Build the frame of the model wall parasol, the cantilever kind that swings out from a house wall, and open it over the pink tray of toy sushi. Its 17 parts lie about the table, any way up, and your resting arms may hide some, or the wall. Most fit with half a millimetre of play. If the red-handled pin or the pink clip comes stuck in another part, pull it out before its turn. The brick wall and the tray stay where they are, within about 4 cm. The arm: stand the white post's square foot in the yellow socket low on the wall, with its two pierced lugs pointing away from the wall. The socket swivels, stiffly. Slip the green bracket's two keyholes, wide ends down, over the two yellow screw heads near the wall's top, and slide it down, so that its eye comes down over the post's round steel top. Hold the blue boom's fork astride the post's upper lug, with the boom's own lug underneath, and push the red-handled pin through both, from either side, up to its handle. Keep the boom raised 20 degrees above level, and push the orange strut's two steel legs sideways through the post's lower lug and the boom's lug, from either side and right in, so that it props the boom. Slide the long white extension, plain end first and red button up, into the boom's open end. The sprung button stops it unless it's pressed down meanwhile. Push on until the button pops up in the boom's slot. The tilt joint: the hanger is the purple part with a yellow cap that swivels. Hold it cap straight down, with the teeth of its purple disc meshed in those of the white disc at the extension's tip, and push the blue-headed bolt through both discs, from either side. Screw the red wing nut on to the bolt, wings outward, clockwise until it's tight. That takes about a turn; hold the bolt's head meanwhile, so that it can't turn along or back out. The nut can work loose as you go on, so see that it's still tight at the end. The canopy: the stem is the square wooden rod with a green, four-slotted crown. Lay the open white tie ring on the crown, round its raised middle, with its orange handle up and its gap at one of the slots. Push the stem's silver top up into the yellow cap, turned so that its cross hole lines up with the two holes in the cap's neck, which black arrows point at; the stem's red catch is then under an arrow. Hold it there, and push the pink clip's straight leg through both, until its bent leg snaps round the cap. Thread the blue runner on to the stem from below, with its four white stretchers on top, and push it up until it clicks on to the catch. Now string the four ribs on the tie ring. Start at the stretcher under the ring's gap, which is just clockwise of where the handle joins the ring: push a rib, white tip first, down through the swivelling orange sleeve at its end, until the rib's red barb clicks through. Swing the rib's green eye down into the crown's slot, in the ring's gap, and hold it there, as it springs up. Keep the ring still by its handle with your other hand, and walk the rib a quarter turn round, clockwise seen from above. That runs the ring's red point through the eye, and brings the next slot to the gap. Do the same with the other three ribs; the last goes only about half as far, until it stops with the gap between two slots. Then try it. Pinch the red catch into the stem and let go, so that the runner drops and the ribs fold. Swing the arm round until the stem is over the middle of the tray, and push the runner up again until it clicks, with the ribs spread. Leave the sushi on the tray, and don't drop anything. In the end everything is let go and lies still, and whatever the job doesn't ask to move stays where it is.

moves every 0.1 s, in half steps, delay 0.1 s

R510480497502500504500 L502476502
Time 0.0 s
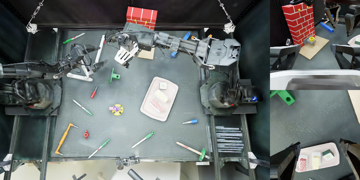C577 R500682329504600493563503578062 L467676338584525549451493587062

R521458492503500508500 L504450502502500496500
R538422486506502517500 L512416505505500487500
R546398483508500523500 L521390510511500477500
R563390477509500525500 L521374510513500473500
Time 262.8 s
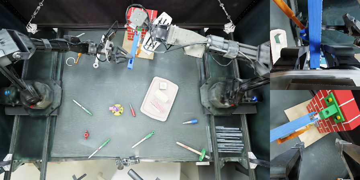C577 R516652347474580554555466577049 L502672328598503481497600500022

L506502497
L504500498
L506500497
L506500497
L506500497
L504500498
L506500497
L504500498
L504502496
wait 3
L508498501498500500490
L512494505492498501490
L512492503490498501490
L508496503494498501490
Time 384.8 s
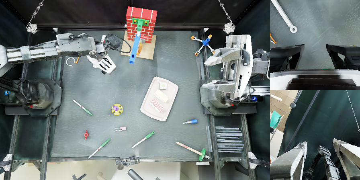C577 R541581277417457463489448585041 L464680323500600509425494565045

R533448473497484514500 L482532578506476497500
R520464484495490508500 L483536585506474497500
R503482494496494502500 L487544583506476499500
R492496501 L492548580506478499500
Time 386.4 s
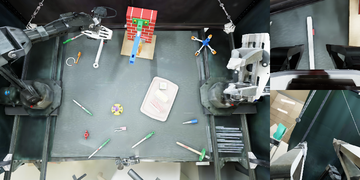C577 R547574273424451458487448584041 L457701370503597524403497524045

R485504504 L491530511
R485504506 L489532511
R485504504 L485532510498498502500
R487502505 L485532506
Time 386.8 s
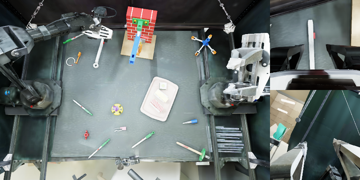C577 R547574273424451458487448584041 L457704372504597525403498523045

R485504506 L485532504498498504500
R487502507 L484532500
R485504504 L486530501
R485504504 L484524500
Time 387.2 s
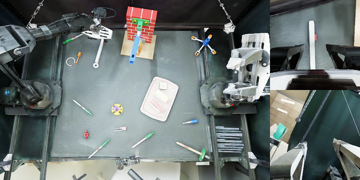C577 R547574273424451458487448584041 L456707373504597525403498523045

R487502505 L486520499
R485504504 L486518497
R485504504 L488518497
R487504505 L486518499
R485504504 L486516499
R487504505 L488516499
R485504504 L488514499
R487504505 L488516497
R487502505 L488514497
R487502505 L486516497
R485504504 L488516497
R487504505 L488516497
R485504504 L488516497
R487502505 L488514497
R487504505 L488516499
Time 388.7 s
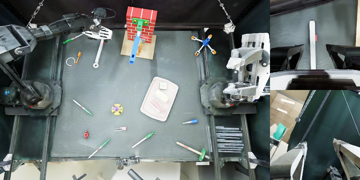C577 R547574273424451458487448584041 L456708373503597525403498522045

R485504504 L490512499
R487504505 L494506499
R485504504 L494506499
R487504505 L496504500
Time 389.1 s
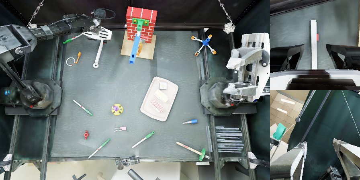C577 R547574273424451458487448584041 L455708373503597524403497522045

R485504504 L496504500
R487502505 L496506500
R485504504 L496506498
R487502505 L496504500
R485504504 L496504498
R485504504 L494510499500498500500
R487502505 L492516501
R487502505 L492518503
R485504504 L492514501
R485504504 L494516499
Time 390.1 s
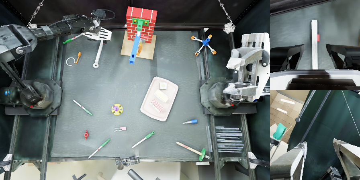C577 R547574273424451458487448584041 L454710373503597525402497522045

R487502505 L492518501500498502500
R487504505 L492520503
R487504505 L492522503
R485504504 L490522501
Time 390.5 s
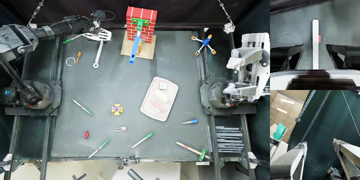C577 R547574273424451458487448584041 L454713374502597525402497521045

R487502505 L490522501500498502500
R487504505 L492522501
R487504505 L494522499
R487502505 L496522500
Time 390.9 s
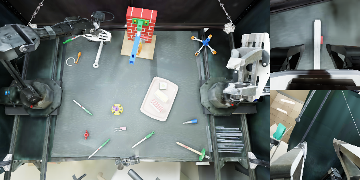C577 R547574273424451458487448584041 L453716374502597525402497520045

R487504505 L496520498
R487502505 L496520500
R487502505 L494522499
R487504505 L496516500
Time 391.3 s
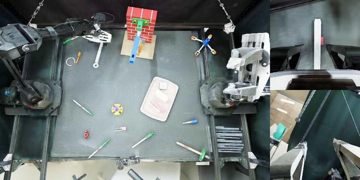C577 R547574273424451458487448584041 L453718374502597525402497520045

R485504504 L496510498
R487502505 L496506500498500500460
R487502505 L496504498498500500460
R485504504 L494506497498500502468
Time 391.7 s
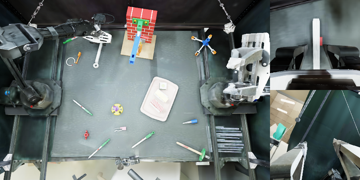C577 R547574273424451458487448584041 L453719374502597525402497519014

R487504505 L496504498500500502486
R485504504 L496504500500500502487
R487504505 L496504500500500502487
R485504504 L498504498
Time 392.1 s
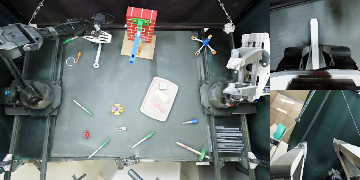C577 R547574273424451458487448584041 L453719374502597525402497519014

R487504505 L498504500
R487502505 L496504498
R487504505 L496504496
R487504505 L498504498
R487504505
R485504504 L496504498
R485504504 L498504498
R485504504 L498504498
R485504504 L496504498
R487504505 L498504498
R485504506 L496504498
R487502505 L498504498
R487502505 L496504498
R485504504 L496504498
R485504504 L496504498
R487504505 L498504498
R485504504 L498504498
R487502505 L496504498
R485504504 L498504498
R485504504 L498504498
R487502505 L498504498
R487504505 L498504498
R487502505 L498504498
R487502505
R487504505 L498480498
R487504505 L502456500
R485504504 L517432492503498492490
R485504504 L539412490510498483490
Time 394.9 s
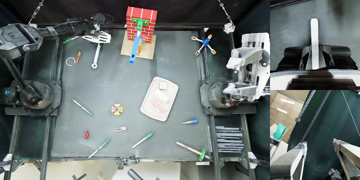C577 R547574273424451458487448584041 L451716373499597523402495518013

R487504505 L537428490510498483490
R485504504 L553452471509498477490
R487504505 L567466457509496471490
R487504505 L567474453509496471490
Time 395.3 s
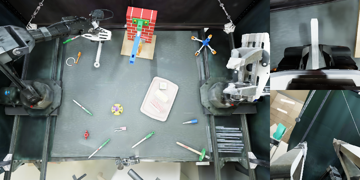C577 R547574273424451458487448584041 L458708370510595528401506514013

R487504505 L570474445507498469490
R485504504 L567476441508498467490
R485504504 L560476446505498468490
R477512510497504494500 L560476442504498466490
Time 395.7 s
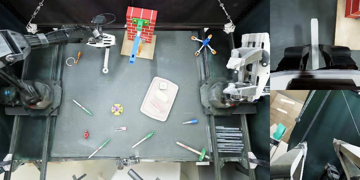C577 R547574273424451458487448584041 L468707361525591532403523512013

R464522514495508487500 L559476436502498466490
R460524514496506485500 L553476441501498468490
R446538520494510479500 L549476435499500468490
R433548527493512475500 L548476431497500468490
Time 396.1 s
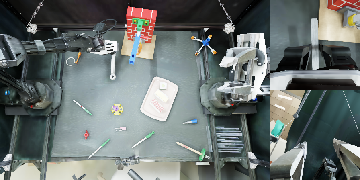C577 R543577276419455462488450586041 L476705352540586533409540508013

R435548527493512475500 L543476434497502470490
R433554527493512473505 L541474434495504469490
R433558529493514473505 L537472434493502469490
R433560527493514473500 L535472433491500469490
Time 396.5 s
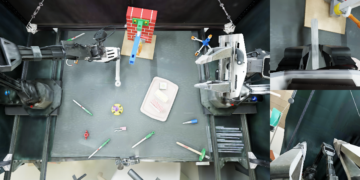C577 R533585280411466471488455588045 L483702341554579530417555505013

R437560529493516473500 L533470431491502469490
R437566529493516471500 L530470427489504471490
R443562528495516473500 L528468431489504471490
R447562525497516474500 L526466430489504471490
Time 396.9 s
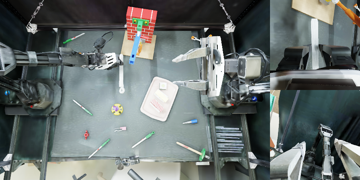C577 R523596285404480481491459591045 L487699330566571525427569500013

R449566527497518474500 L522464430487504470490
R453560525497516475500 L519466434487502472490
R455562525499516476500 L517462433485504472490
R459564528499518476500 L513460433483504472490
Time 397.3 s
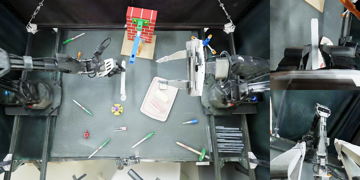C577 R516607290401495491494462592045 L490694320577561519439579493013

R463560526500518478500 L511460439487506474490
R465562524500518478500 L511456439485506472490
R467566527503520476500 L509452437483504472490
R471556523502518478500 L508454445485504474490
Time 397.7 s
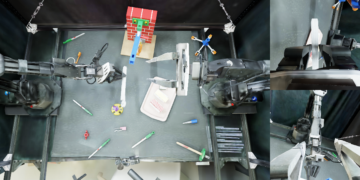C577 R510619295400509503499462593045 L492687310586550512452586485013

R475560524504520478500 L506446448485504472490
R475566526505522476500 L507438452481504470490
R480556522504518480500 L506444460485504474490
R484552522506518481500 L507434469487504472490
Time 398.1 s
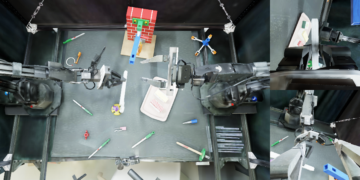C577 R507631299404523515505460591045 L493679303593537506465591476013

R485552525508520481500 L509424477489502471490
R488552523508520483500 L510422481491500471490
R491556527510522481500 L511422489489500471490
R493562531514526477500 L512418497487500470490
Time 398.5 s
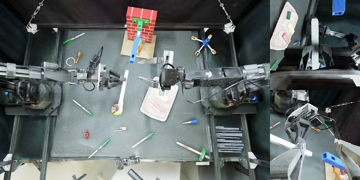C577 R505641304410533527511455589045 L494667301597523505479593470013

R496544522512518483500 L510438499492500477490
R500540520514520485500 L514458522498500484490
R501540524516522486500 L518474538499500488490
R500532518513518487500 L516482538501498492490
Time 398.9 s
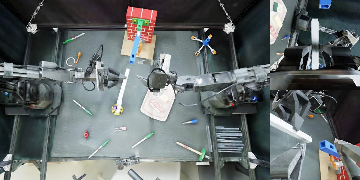C577 R506651308419540542516447583045 L495661303599514503488593465013

R502526518513518489500 L512488519501500494490
R504522519515518490500 L510490505
R506524519517518490500 L510488501
R503512510513512495500 L510488503
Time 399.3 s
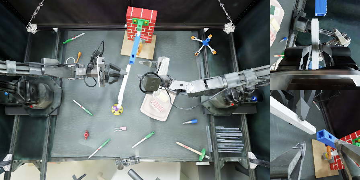C577 R507657312427543553520439577045 L496661305599514503488593466013

R503508508511510495500 L508488505
R503506508513510495500 L506490503
R503506508513510495500 L508488505
R503504508512510497500 L508488505
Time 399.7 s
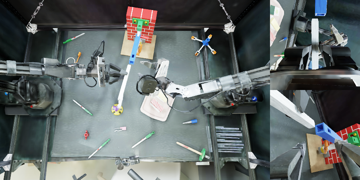C577 R509660313433543560522434571045 L496661305599514503488593466013

R502498504508506499500 L506490503
R502498504510506499500 L508488503
R501498508512508499500 L508488503
R501500506512508499500 L508488503
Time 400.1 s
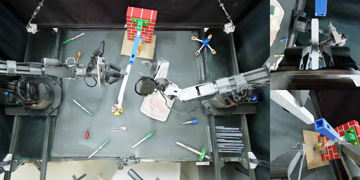C577 R510662315437541565523430567045 L496661305599514503488593466013

R500496504508506501500 L508488503
R498492500 L506490503
R496488500 L506490505
R496488498 L506490505
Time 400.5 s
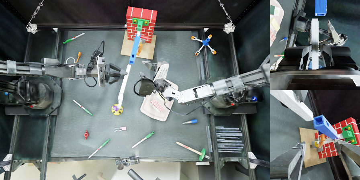C577 R510662315439540568524428565045 L496661305599514503488593466013

R496488498 L508488503
R496488500 L508488503
R496490500 L506490503
R496490500 L506488503
R496488498 L508488505
R496490498 L506488505
R496490498 L508488503
R496488500 L506490503
R496492500 L506488505
R496490498 L508490503
R496490500 L508488503
R496488500 L506488505
R496488500 L508488503
R496488500 L508488505
R496488500 L508488503
R496490500 L506488505
R498492500 L506490503
R498494498 L506490503
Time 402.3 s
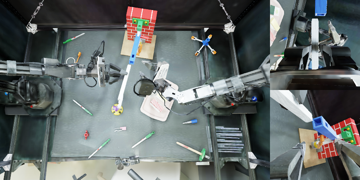C577 R510662315439539568525427564045 L496661305599514503488593466013

R498496498 L506488503
R498496500 L508488503
R498496500 L508488503
R498496500 L512486501501498494490
L516484502501496492490
R498496500 L516480498503498492490
L516480498503498492490
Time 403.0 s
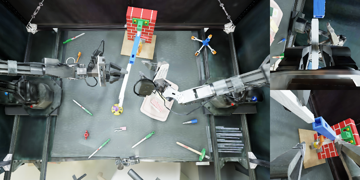C577 R510661315438539568525427564045 L497660306599512505491593465013

L518480498503498490490
L516480498503498490490
L513484495501500494490
L511488493
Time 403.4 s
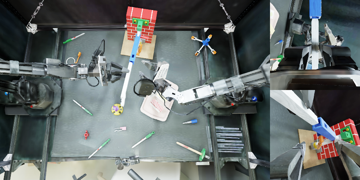C577 R510661315438539568525427564045 L498659307599509507493594466013

L507494495
L502498498
L500498498
hold
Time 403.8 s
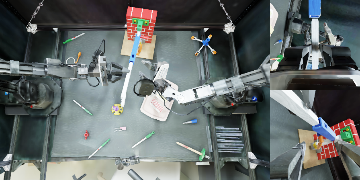C577 R510661315438539568525427564045 L498659306599508506494594466013

hold
hold
hold
hold
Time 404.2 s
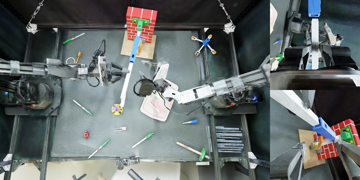C577 R510661315438539568525427564045 L498659306600508506494594466013

hold
hold
L504502504500500502490
L507502511
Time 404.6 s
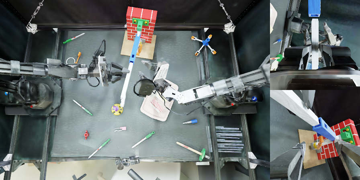C577 R510661315438539568525427564045 L498659306600508506494594466013

L505502509
L506496505
L508490503
L508490505
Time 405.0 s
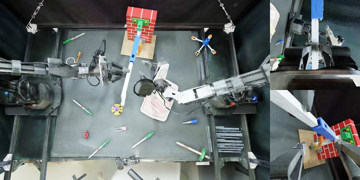C577 R510661315438539568525427564045 L498660307599510506493594466013

L507490509
L507494511
L507494513
L506494515
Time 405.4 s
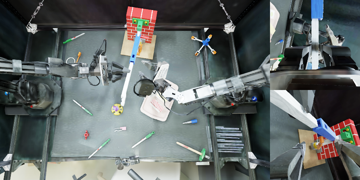C577 R510661315438539568525427564045 L499660307599509505493594467013

L506496521
L505498527
L507500531
L500500500500500500490
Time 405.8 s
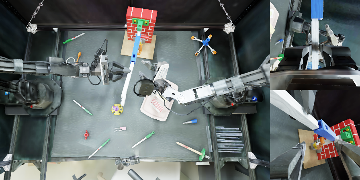C577 R510661315438539568525427564045 L500660307600508503493594467013

L500500500
hold
hold
hold
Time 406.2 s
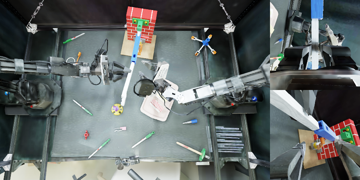C577 R510661315438539568525427564045 L500660307600508503493594467013

L498500498
L499494492502500500490
L499490488
L499492488
L503488490500498498490
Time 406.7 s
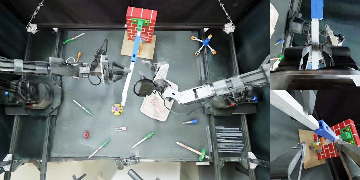C577 R510661315438539568525427564045 L500660307600509504493594467013

L505482490500496498490
L509478493498492498490
L511474491498492496490
L511474491501496494490
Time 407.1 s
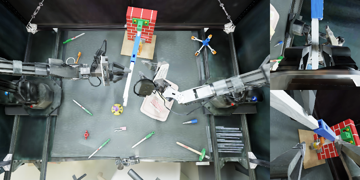C577 R510661315438539568525427564045 L500660307599510509493594466013

L509474491501500494490
L507478491
L505484490
L503490494500502496490
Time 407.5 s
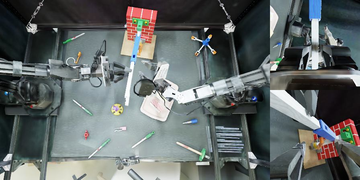C577 R510661315438539568525427564045 L501659308599510511494594465013

L500496496
L500496496
L501498494
L501498494
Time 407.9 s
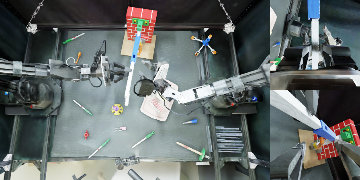C577 R510661315438539568525427564045 L501659308599509510495594466013

L501498494
L501500494
L500500496
L501500494
L501498494
L501498494
L500498496
L500498496
L500498496
L500498496
L501498494
L501500494
L501498494
L501498494
L501498494
L500498496
L500498496
L501498494
L500498496
L500498496
L501498494
L501498494
L501498494
L498500496
L496502498502502500490
L496502498
hold
L504494502
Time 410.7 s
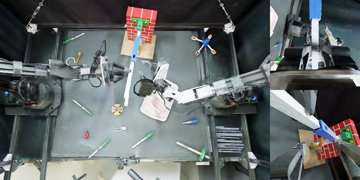C577 R510661315438539568525427564045 L500660308599509510495594466013

L508492505
L507494509
L509492507
L507492507
